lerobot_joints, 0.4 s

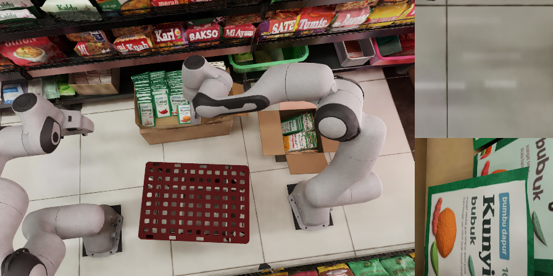R joints 1 33 54 -105 -18 121 17, 402 4 226, -18 7 -98, 98 -2 -18, 50. L joints 0 -37 0 -159 0 120 44, 323 477 293, -4 0 -100, 1 -100 0, 78. Camera -33 -3 1273, 28 -3 -96, -12 -99 0
{"right_j1.pos": 0.8, "right_j2.pos": 33.2, "right_j3.pos": 53.5, "right_j4.pos": -104.6, "right_j5.pos": -18.3, "right_j6.pos": 120.9, "right_j7.pos": 16.9, "right_grip.pos": 64, "left_j1.pos": 0.0, "left_j2.pos": -37.4, "left_j3.pos": 0.4, "left_j4.pos": -159.3, "left_j5.pos": 0.4, "left_j6.pos": 119.7, "left_j7.pos": 44.3, "left_grip.pos": 100}

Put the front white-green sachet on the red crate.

{"right_j1.pos": -0.6, "right_j2.pos": 30.8, "right_j3.pos": 55.4, "right_j4.pos": -105.8, "right_j5.pos": -17.1, "right_j6.pos": 120.1, "right_j7.pos": 16.0, "right_grip.pos": 64, "left_j1.pos": 0.0, "left_j2.pos": -37.4, "left_j3.pos": 0.4, "left_j4.pos": -159.3, "left_j5.pos": 0.4, "left_j6.pos": 119.7, "left_j7.pos": 44.3, "left_grip.pos": 100}
